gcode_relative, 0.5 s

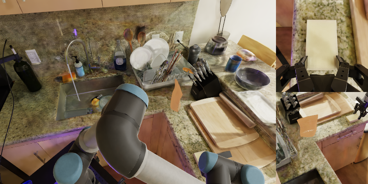R 453 -469 24, 26 33 -91, 80 -60 1, 56. Camera -5 -387 854, 55 46 -69, 64 -77 0

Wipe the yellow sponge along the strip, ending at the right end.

G91 G1 X-10.2 Y-14.5 Z1.2 A0.0 B0.0 C0.0 S23.0
